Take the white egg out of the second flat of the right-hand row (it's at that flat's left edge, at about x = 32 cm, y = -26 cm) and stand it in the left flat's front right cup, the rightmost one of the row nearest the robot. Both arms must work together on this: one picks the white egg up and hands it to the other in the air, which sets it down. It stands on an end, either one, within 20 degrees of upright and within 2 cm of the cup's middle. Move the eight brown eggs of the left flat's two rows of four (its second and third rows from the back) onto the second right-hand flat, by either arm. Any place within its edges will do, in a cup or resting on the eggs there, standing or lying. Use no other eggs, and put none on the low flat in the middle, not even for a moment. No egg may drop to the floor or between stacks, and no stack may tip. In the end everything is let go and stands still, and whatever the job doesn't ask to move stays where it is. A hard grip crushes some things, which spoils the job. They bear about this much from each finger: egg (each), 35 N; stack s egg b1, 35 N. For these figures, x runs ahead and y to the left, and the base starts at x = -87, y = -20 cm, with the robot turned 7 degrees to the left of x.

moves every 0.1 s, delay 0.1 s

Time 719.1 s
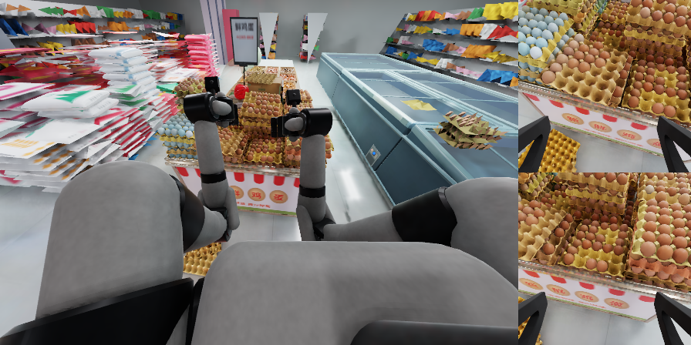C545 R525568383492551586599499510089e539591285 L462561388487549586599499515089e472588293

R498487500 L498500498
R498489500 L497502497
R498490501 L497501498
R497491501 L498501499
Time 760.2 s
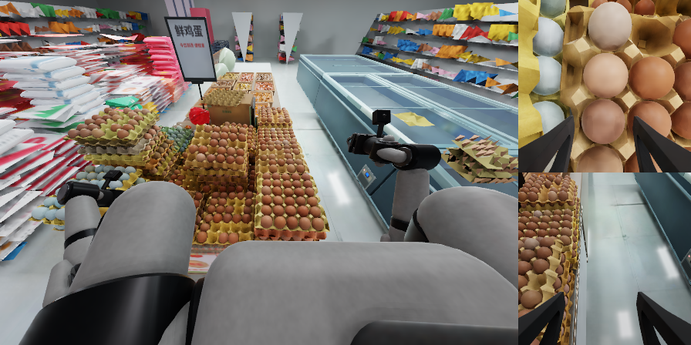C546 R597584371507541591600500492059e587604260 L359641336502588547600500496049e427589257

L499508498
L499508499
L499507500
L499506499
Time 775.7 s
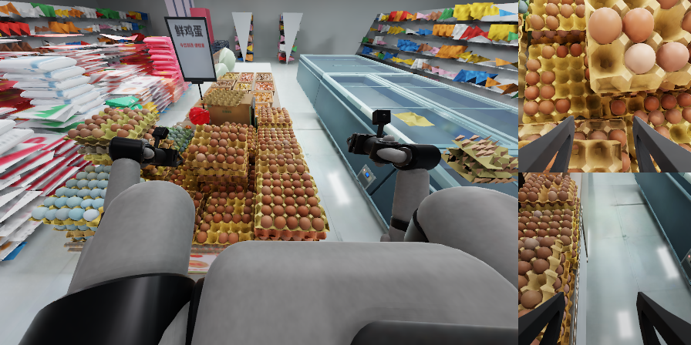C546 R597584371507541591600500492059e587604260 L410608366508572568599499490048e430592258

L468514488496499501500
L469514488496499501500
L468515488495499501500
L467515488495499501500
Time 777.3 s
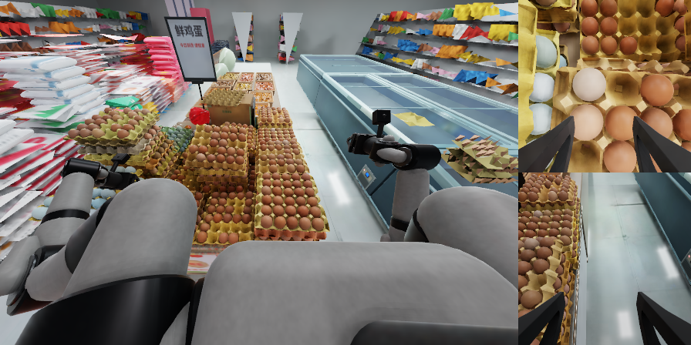C546 R597584371507541591600500492059e587604260 L364631349502587550600499496048e418576259

L492509497
L496504501
L497506503
L497510500
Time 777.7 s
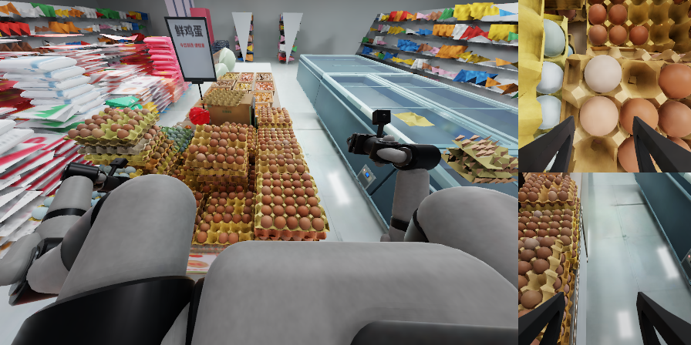C546 R597584371507541591600500492059e587604260 L361635347502588548600500497048e418575261

L499511499
L498508500
L497507501
L497507501
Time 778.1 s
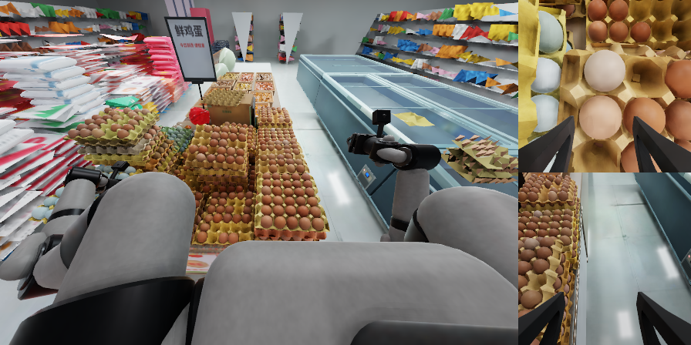C546 R597584371507541591600500492059e587604260 L360639347503588547600499496048e419575263

L498507501499500501500
L499504500
hold
L498499501
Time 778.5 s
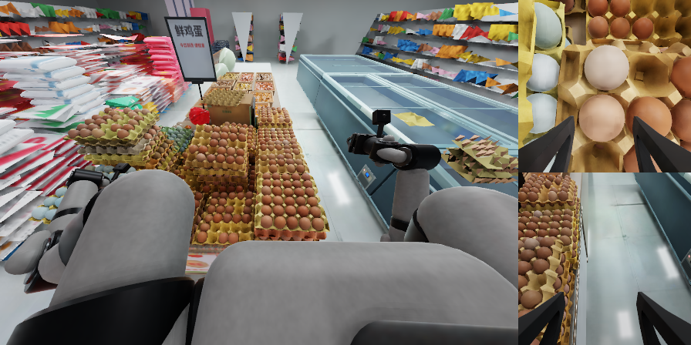C546 R597584371507541591600500492059e587604260 L360641347503589546600499497048e420575264

L498499501
hold
hold
hold
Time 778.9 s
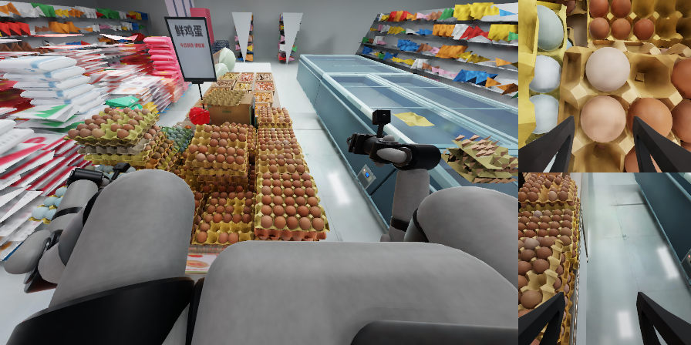C546 R597584371507541591600500492059e587604260 L360641347502589546600500497048e420575264

hold
L500504500
L499506500
L500509499
L500508500
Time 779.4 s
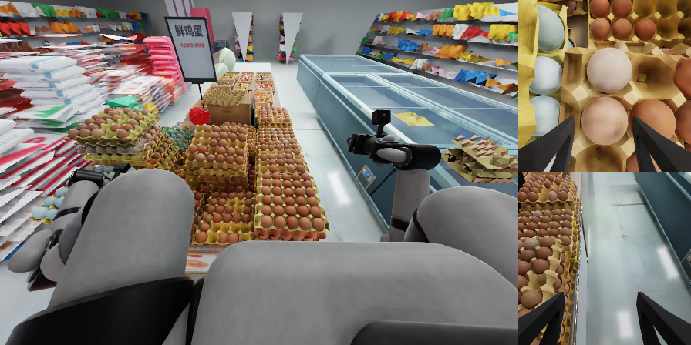C546 R597584371507541591600500492059e587604260 L359642347502588547600500496048e420575265

L501507500
L500507500
L500506500
L501507499
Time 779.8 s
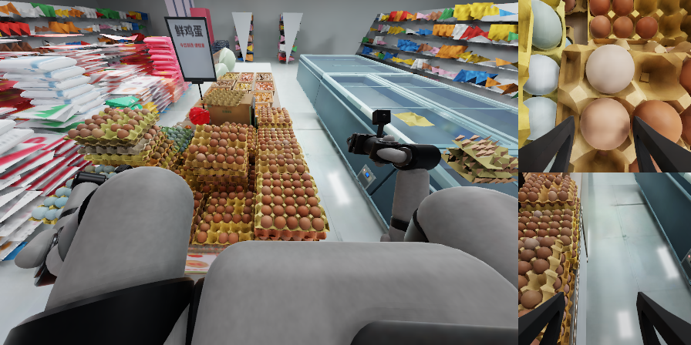C546 R597584371507541591600500492059e587604260 L359645347502588547600500496048e421575266

L501506500
L500507499
L500507499
L501504500500500500495
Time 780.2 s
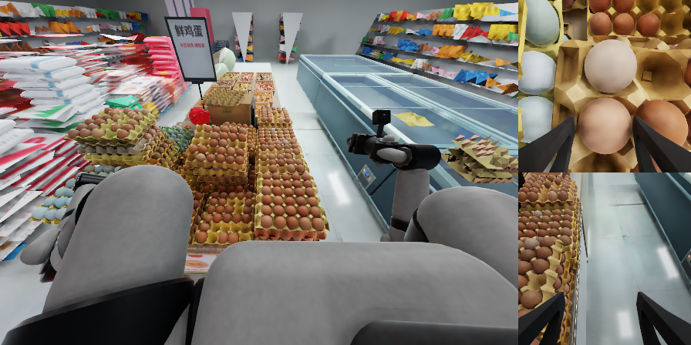C546 R597584371507541591600500492059e587604260 L359647347502588547600500496048e421575267

L501502500500500500495
L499501499500499500492
L499501498500499500492
L499501499500500500495
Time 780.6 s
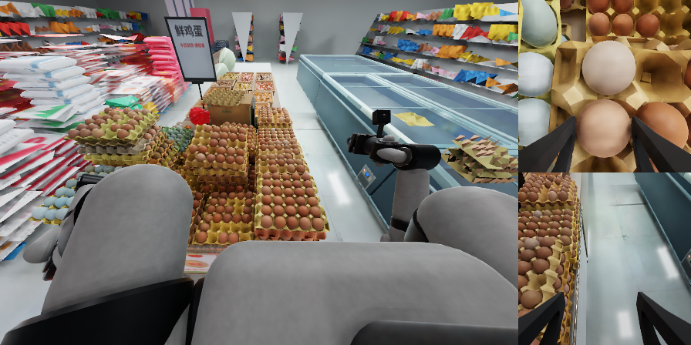C546 R597584371507541591600500492059e587604260 L360647347502588547600500496046e422575268

L499501498500500500495
L500501499500500500506
hold
L500502499
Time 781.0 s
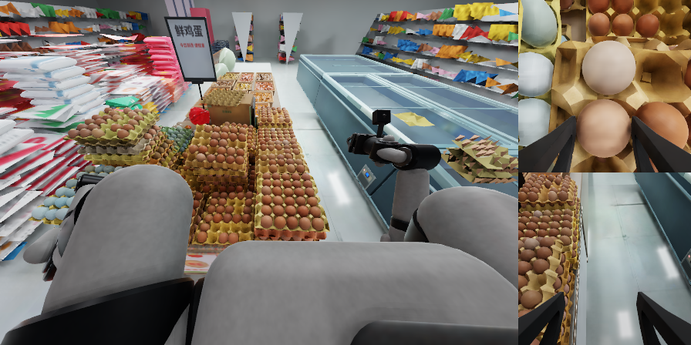C546 R597584371507541591600500492059e587604260 L360647347502588547600500496046e422576268

L500502498
hold
L500502499
hold
hold
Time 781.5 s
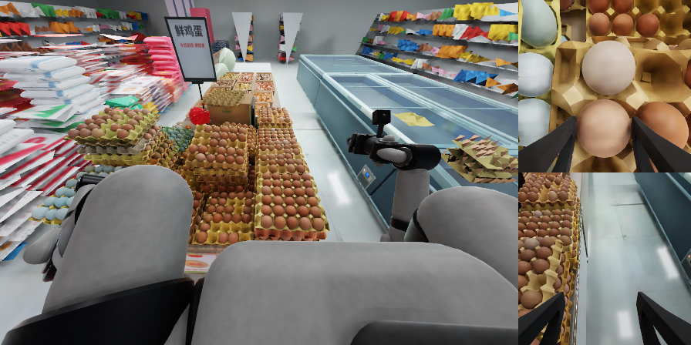C546 R597584371507541591600500492059e587604260 L360647347502588547600500496046e421576267

hold
L499487499
L500474500
L501465500
L501463501
L510466504501501499500
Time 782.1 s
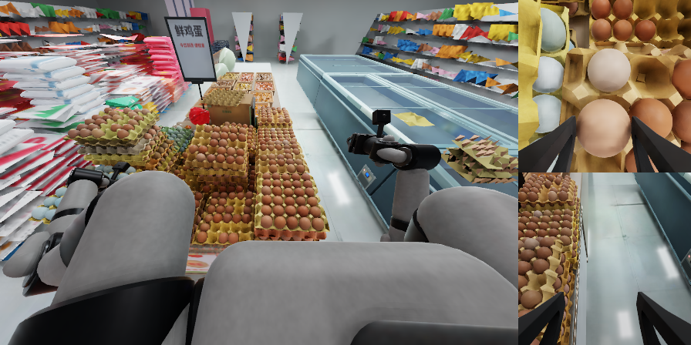C546 R597584371507541591600500492059e587604260 L359638347500588547600501497046e419576263

L517469506502501498500
L527479508503502498500
L531485508504501498500
L534488510505501498500
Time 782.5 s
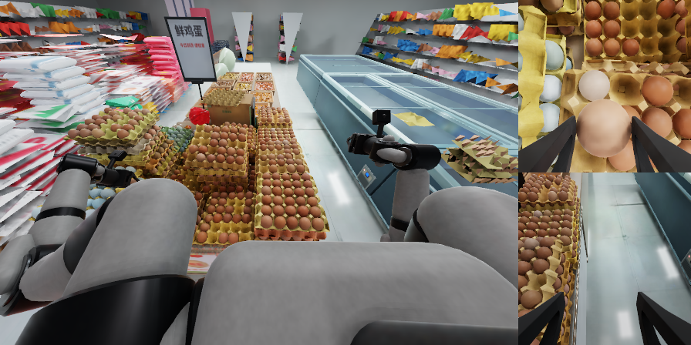C546 R597584371507541591600500492059e587604260 L366626350501586551600501496046e418576258

L533489510505501498500
L534489511504502498500
L533487512504502499500
L533485512505501499500
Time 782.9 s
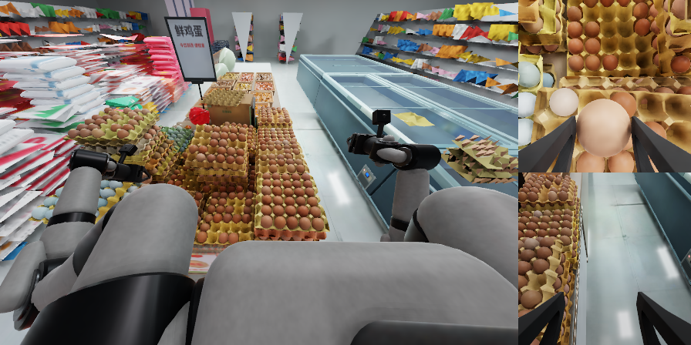C546 R597584371507541591600500492059e587604260 L378621354503583556600501494046e420581255

L532485512506501498500
L533487511505501498500
L533487511505501498500
L534486512505502498500
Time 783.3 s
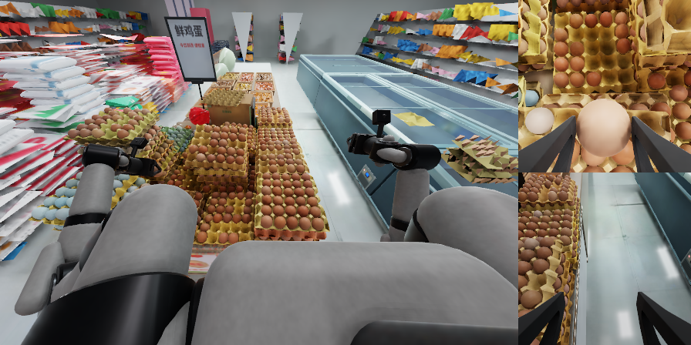C546 R597584371507541591600500492059e587604260 L391615359504579561600500493046e423586255

L533486512505502498500
L534485512505502499500
L536485513505502499500
L536486513505502498500
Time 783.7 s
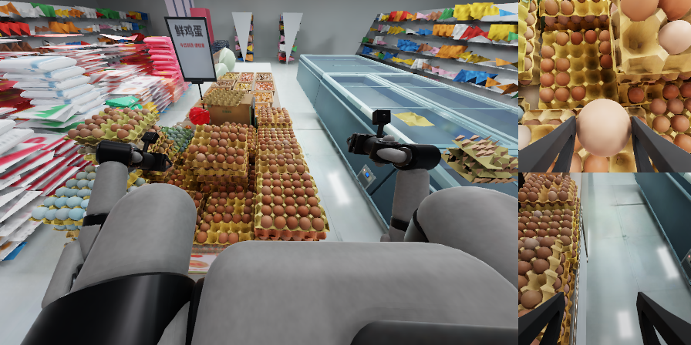C546 R597584371507541591600500492059e587604260 L403610363505575566600501491046e427590256

L536486513505502498500
L536486513505502499500
L536486513504502499500
L535487512504502499500
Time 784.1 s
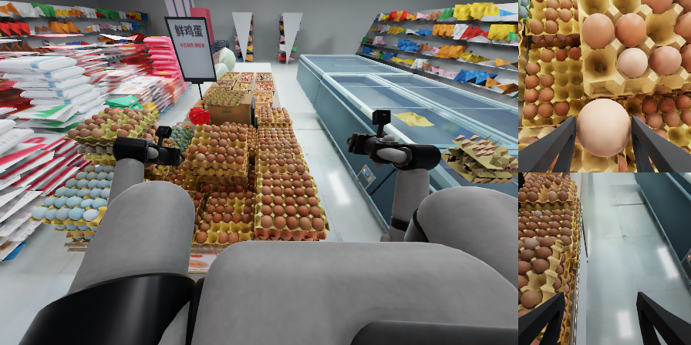C546 R597584371507541591600500492059e587604260 L417606368508571570599500489046e432594259

L534487512504502499500
L534488512504502499500
L535488512504502499500
L534488512504502499500e510503510
